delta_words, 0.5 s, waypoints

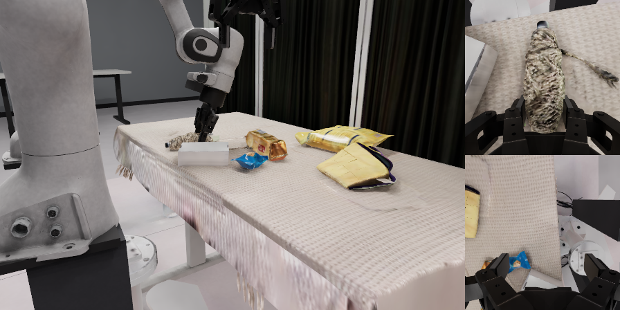R 29 -10 654, -2 100 0, -89 -2 -46, 85. L -102 255 1013, -32 94 -14, -39 0 92, 38. Camera 287, 0 29 96, 100 0 0

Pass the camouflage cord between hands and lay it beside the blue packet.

L right 14 up 75 near 18 ccw 4 close 38
